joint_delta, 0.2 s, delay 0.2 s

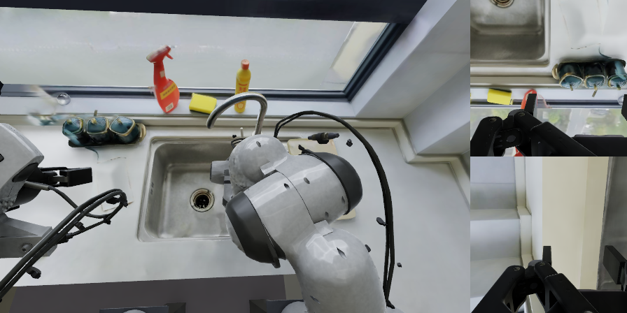R joints 31 46 -9 -116 -62 101 68, 482 -312 22, 2 -97 -23, -2 23 -97, 60. L joints 4 -62 7 -159 2 126 7, 351 306 397, 48 -1 -88, 1 100 0, 89. Camera 151 1 867, 45 -8 -89, -4 -100 7

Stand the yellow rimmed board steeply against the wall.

R487497488480469539514499 L500500500500500500500501
